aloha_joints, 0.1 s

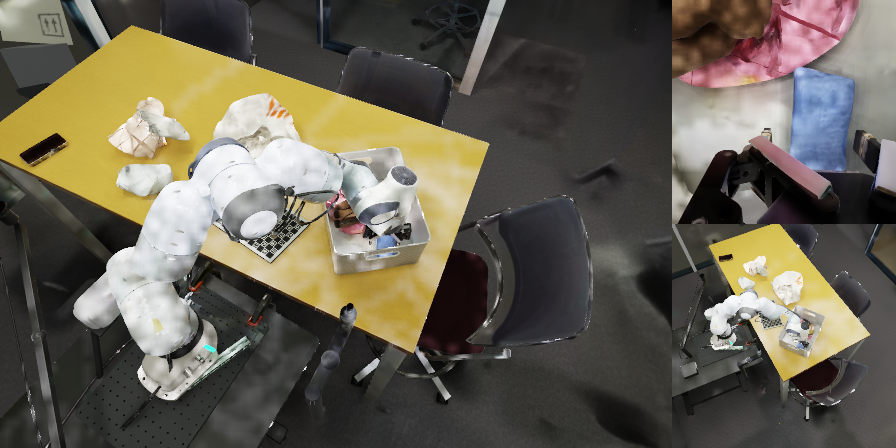R joints -23 35 -7 -104 7 138 116, 559 -316 31, -2 2 -100, 50 -87 -2, 80. Camera -62 -489 1123, 47 26 -84, 52 -86 2
[-0.402, 0.615, -0.124, -1.821, 0.122, 2.412, 2.017, 0.96]

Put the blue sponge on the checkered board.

[-0.407, 0.670, -0.119, -1.793, 0.129, 2.458, 2.009, 0.96]
